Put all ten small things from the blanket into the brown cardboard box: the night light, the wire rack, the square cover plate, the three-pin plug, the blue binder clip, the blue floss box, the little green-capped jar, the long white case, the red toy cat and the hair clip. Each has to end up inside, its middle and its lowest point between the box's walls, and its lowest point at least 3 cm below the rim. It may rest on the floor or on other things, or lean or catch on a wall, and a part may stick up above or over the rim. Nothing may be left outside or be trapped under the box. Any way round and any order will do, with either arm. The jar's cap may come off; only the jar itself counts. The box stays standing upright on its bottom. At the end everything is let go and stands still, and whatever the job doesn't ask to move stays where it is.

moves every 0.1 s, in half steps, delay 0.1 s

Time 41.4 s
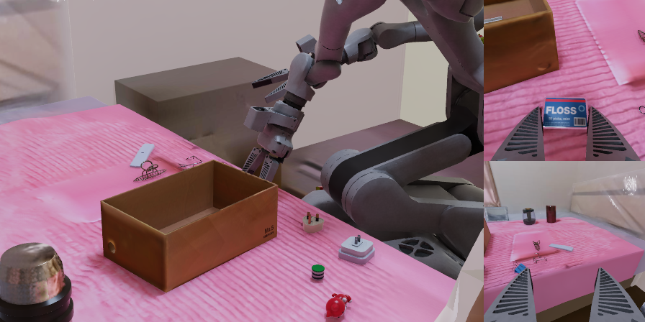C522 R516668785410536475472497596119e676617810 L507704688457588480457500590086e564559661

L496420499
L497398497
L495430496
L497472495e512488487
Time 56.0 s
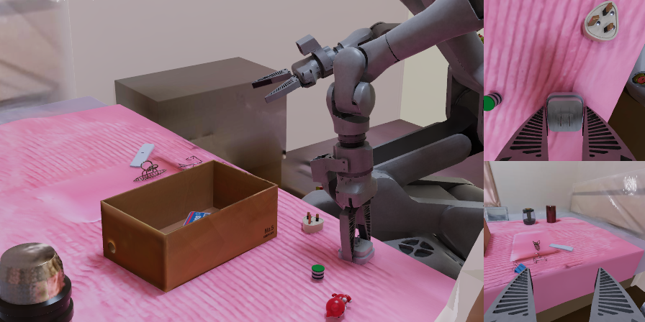C522 R516668785410536475472497596119e676617810 L567705616510599493557500582068e613558621

L498458499
L488426498
L476400497
L479432494
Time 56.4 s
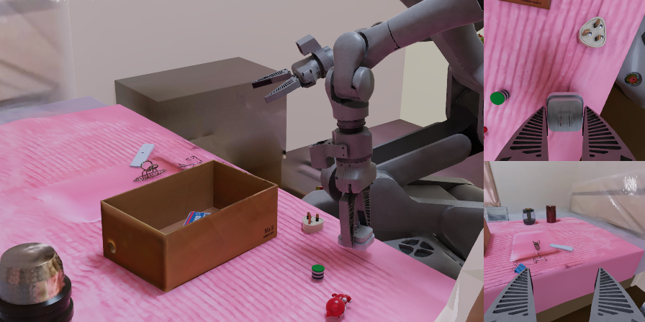C522 R516668785410536475472497596119e676617810 L566695617510599495556499583068e615554622

L490476491
L502500494
L504502495
L504502495
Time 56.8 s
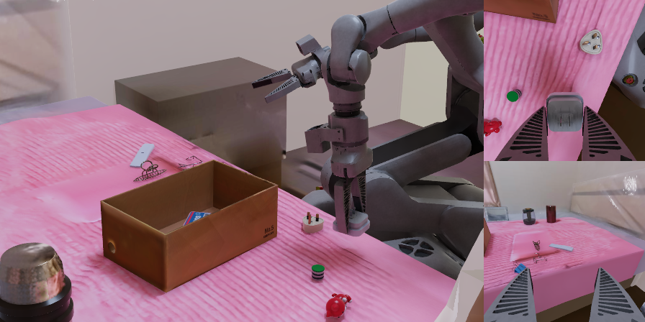C522 R516668785410536475472497596119e676617810 L564689617509599494557500582068e616550623

L504502495
L503502497
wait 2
L484474505500498500490
L467446511500494500490
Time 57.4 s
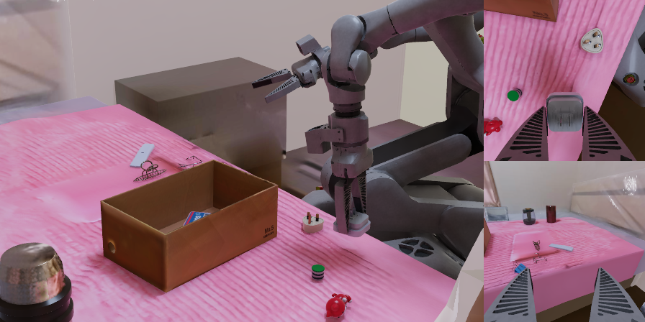C522 R516668785410536475472497596119e676617810 L563688616509599493557500582068e616549624

L455440516501492502490
L453448517503490503490
L450454518505488506490
L451458516503488505490
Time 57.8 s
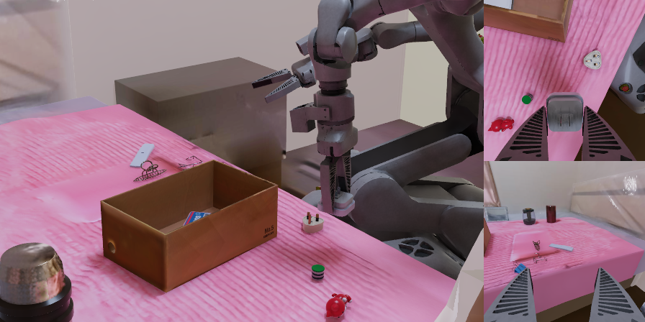C522 R516668785410536475472497596119e676617810 L554677619507600495552501585068e612544627

L449460518503488505490e465472527
L447462517503488505490e461470532
L433460515502488507490
L430464518502486507490
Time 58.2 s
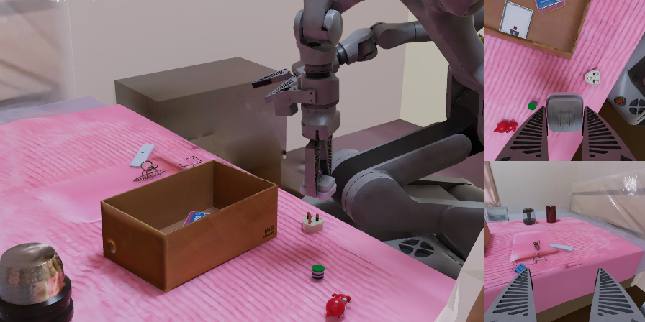C522 R516668785410536475472497596119e676617810 L543668623504600498544500590068e606540631

L438478519503486505490
L439482521503486505490
L437486522503486505490e450486541
L435492522503486505490e446486546
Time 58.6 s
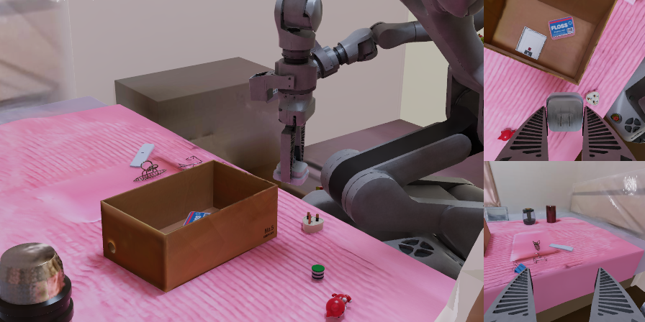C522 R516668785410536475472497596119e676617810 L530663627500600500534500594068e598538636

L421488518500488508490
L424494523501488509490
L430504524502488507490
L432510523503488505490e444510546
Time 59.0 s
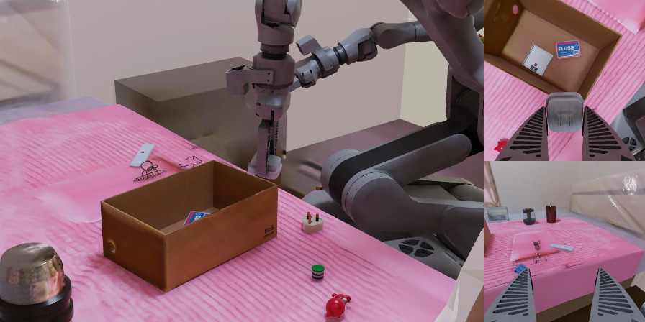C522 R516668785410536475472497596119e676617810 L515661631494600501525501597068e588538644

L434520524501488504490e443516549
L428520524500490506490
L444540520501492504490
L452556519501494504490
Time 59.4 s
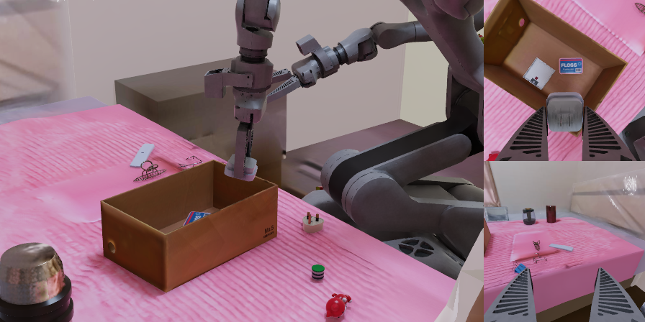C522 R516668785410536475472497596119e676617810 L503665634491600501517501599068e578542651

L473566515
L486572510
L493574508e479538502
L496574507
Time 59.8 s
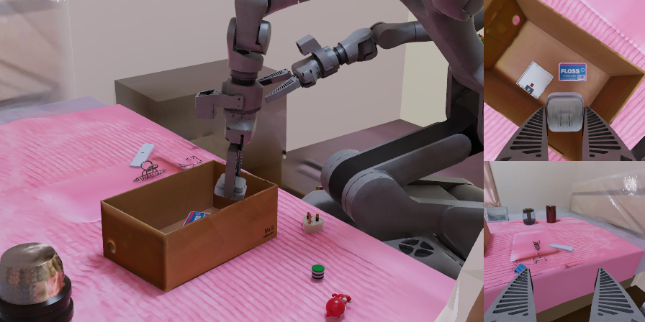C522 R516668785410536475472497596119e676617810 L498678636490600500515501599068e572550653

L496566505
L498558506
L499548504
L497528503
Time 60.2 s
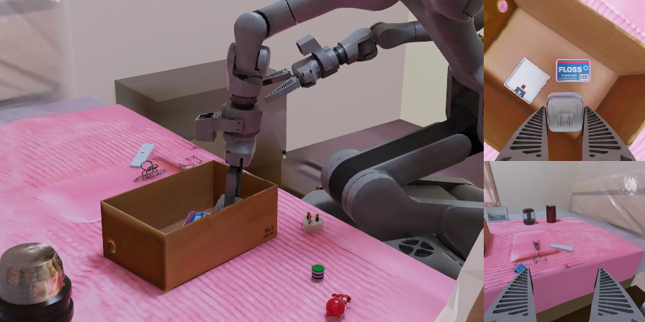C522 R516668785410536475472497596119e676617810 L498690636490600500516501599068e569557653

L497522503
L495522503
L497524503
L497520503
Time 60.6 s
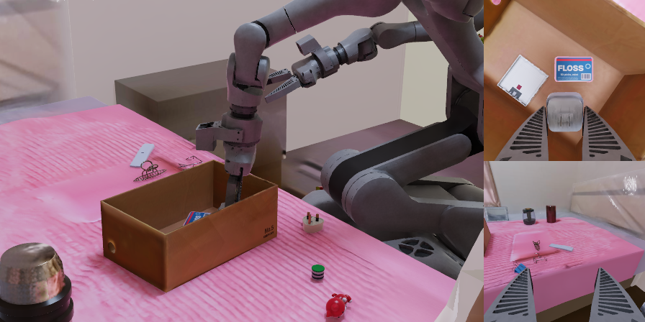C522 R516668785410536475472497596119e676617810 L498695636490600501516501599068e568560653

L497516503
L495512503
L495512503
L497512503
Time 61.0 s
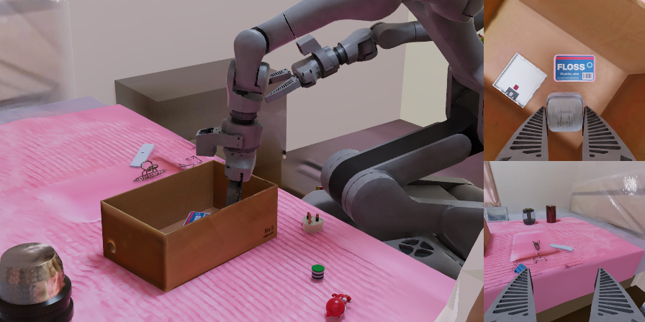C522 R516668785410536475472497596119e676617810 L498698636490600501515501599068e567562653

L497512503
L497508503
L495504503
L495502503
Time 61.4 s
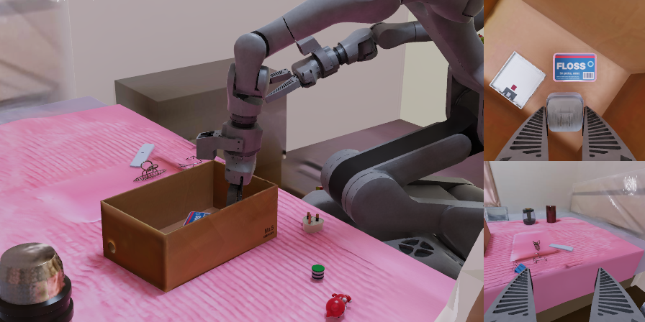C522 R516668785410536475472497596119e676617810 L498700636490600501516501599068e567563653

L495500503
L497500503
L497500503
L497500503
hold
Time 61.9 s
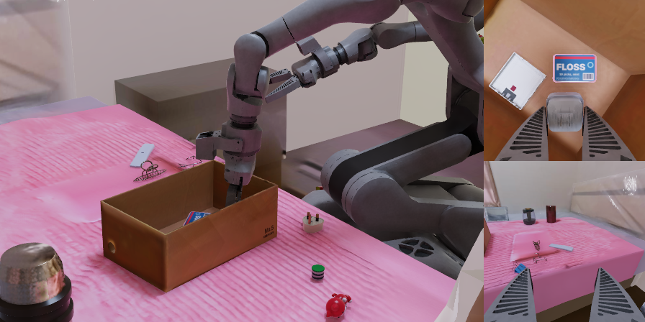C522 R516668785410536475472497596119e676617810 L498700636490599501515501599068e567563653

hold
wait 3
L500500500500500500524
L500500500500500500524
L500500500500500500522
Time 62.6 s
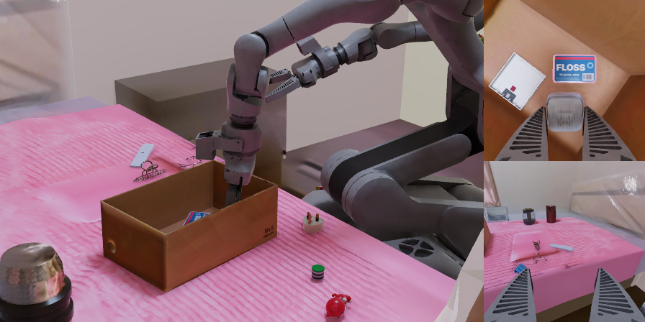C522 R516668785410536475472497596119e676617810 L498700636490599501515501599078e567563653

hold
hold
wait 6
L499456502
L499414504
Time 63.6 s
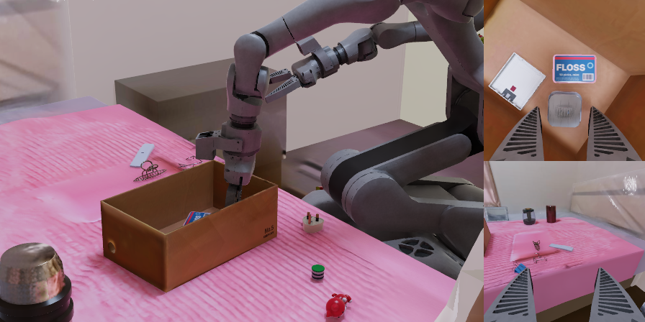C522 R516668785410536475472497596119e676617810 L498699637490599501515501599090e567562653

L495388509
L493386515
L492392525
L490398533
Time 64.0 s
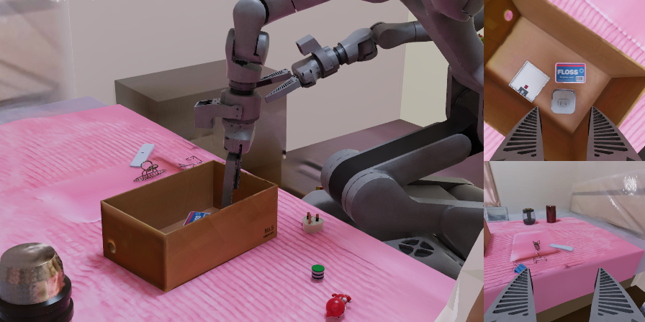C522 R516668785410536475472497596119e676617810 L498680638490600501515501599090e571551654

L487420544501504502500
L484438554501508504500
L484458560500512506500
L483468564501514509500
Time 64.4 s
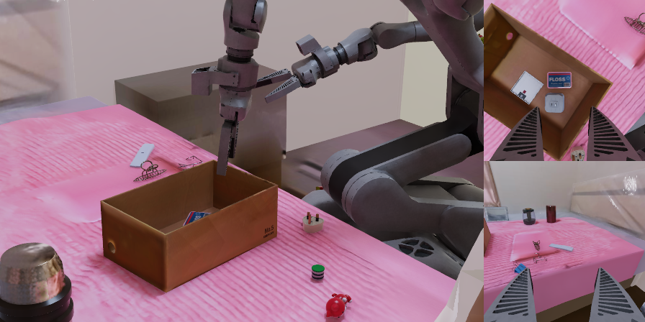C522 R516668785410536475472497596119e676617810 L495666647488599502518500598090e573543657

L481478568503516509500
L479484569503518509500
L479490569503518511500
L479494569503518511500
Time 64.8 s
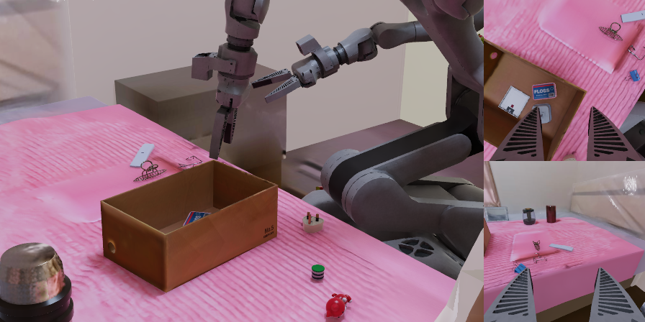C522 R516668785410536475472497596119e676617810 L491663661482598505529500596090e575539658

L480498571505520510500
L481502569505522512500
L481506568505522512500
L482508566505522512500
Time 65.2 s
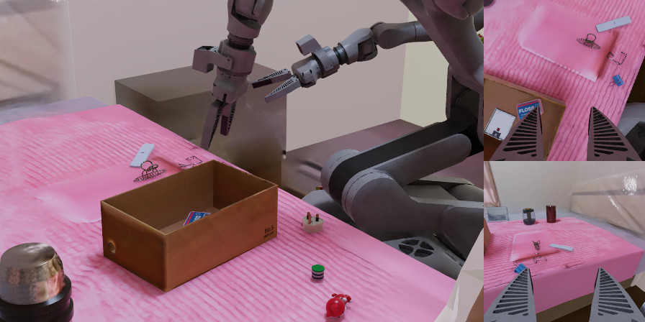C522 R516668785410536475472497596119e676617810 L487663675476596512543500591090e577538657

L481514568505522510500
L483518570505522510500
L483522568507522511500
L485522569507522511500e490528486
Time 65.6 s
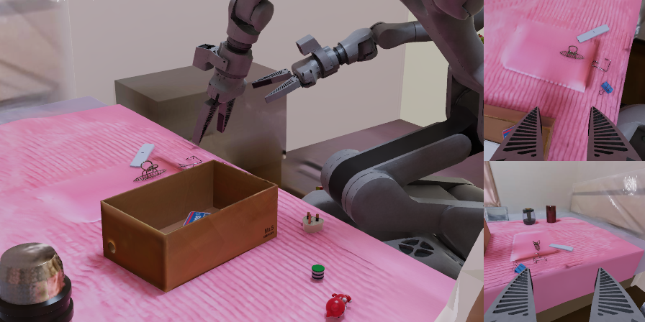C522 R516668785410536475472497596119e676617810 L483665689470594519555500583090e576540656

L486524567508522509500e487534488
L489532564508522507500
L488532565508522507500
L486530567508520509500
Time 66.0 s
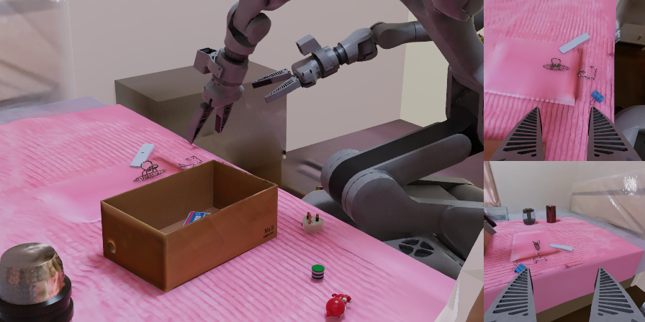C522 R516668785410536475472497596119e676617810 L480670702468590529567500574090e573546655

L484532566508520509500
L486534565508520507500
L486534565506518506500
L486534565506518506500e476550509
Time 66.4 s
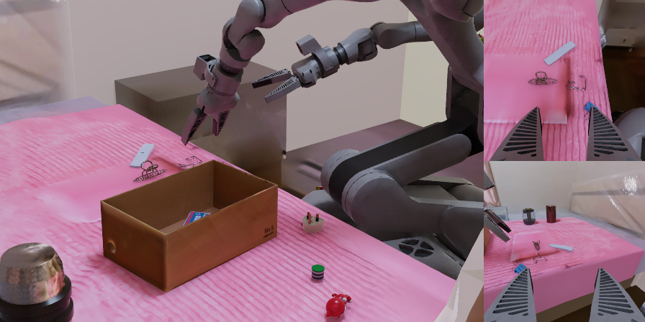C522 R516668785410536475472497596119e676617810 L476677715468586538577500564090e568553657

L494522540505512504500e485536502
L498530529504508501500
L492526533503508503500
L493526536504510501500
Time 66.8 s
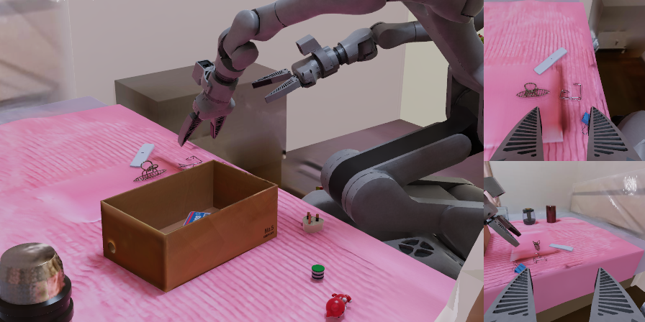C522 R516668785410536475472497596119e676617810 L474682723468584544581500558090e565559659

L497516522502506501500
L497514518
L495514517499504502500
L495514515
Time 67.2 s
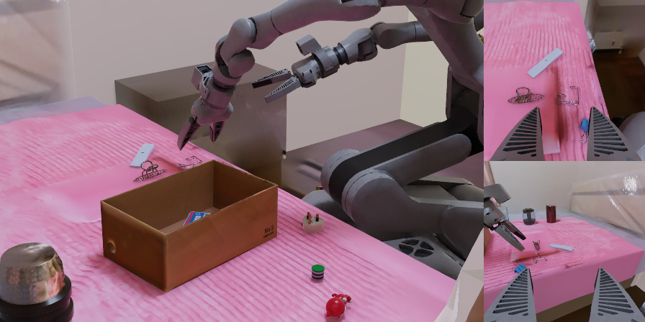C522 R516668785410536475472497596119e676617810 L473686728469583546583500556090e563563661

L496512511
L497510510
L497508510e497516497
L497508510501504502500e497516497
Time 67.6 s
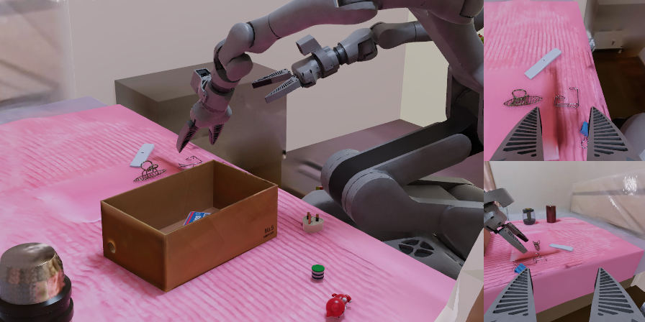C522 R516668785410536475472497596119e676617810 L472688730469583547584500555090e561565663

L502516501
L499510504
L499506504
hold
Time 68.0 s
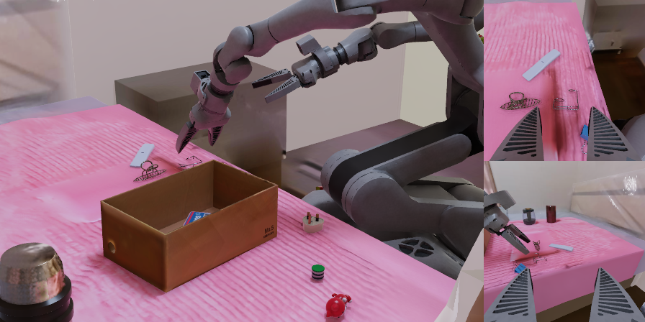C522 R516668785410536475472497596119e676617810 L472689732469582548584500554090e561567663

hold
hold
hold
hold
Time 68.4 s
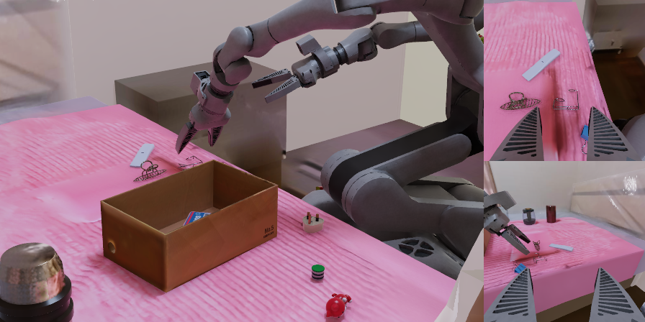C522 R516668785410536475472497596119e676617810 L472690732469582548584500554090e561568664

hold
L495524511
L490542518500502500500
L494546521
